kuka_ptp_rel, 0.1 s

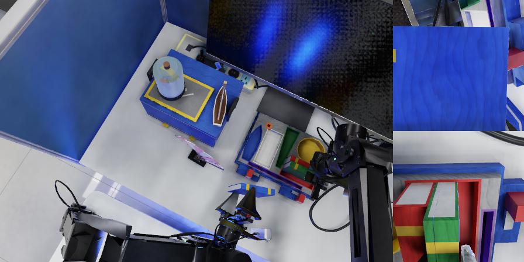R joints 9 116 101 -73 -2 99, 393 -246 83, -2 2 -100, -100 4 2, 18. L joints -78 119 65 25 -74 79, 258 -91 113, 98 -3 -18, -17 28 -95, 78. Camera 176 10 828, 25 12 -96, 42 -91 0

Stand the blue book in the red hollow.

R: PTP_REL {A1 0.03, A2 -0.02, A3 -0.04, A4 0.82, A5 0.06, A6 0.01}
R: GRIP(29.6)
L: GRIP(66.5)
